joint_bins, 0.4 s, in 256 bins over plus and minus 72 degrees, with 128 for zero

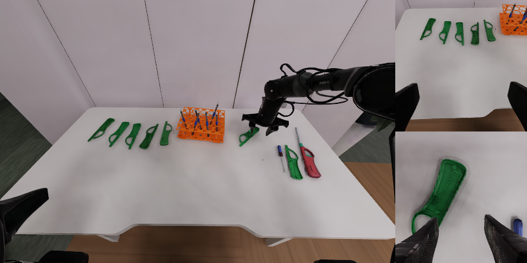R joints 8 126 -91 -11 49 34, 461 -255 53, 17 -9 -98, -28 -96 4, 54. L joints 2 0 -27 -2 67 2, 102 299 252, 80 -1 -60, -1 -100 1, 99. Camera 22 2 479, 71 1 -70, 2 -100 1

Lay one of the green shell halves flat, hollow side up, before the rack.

133 138 109 121 139 173 124 128 128 128 128 128 128 255
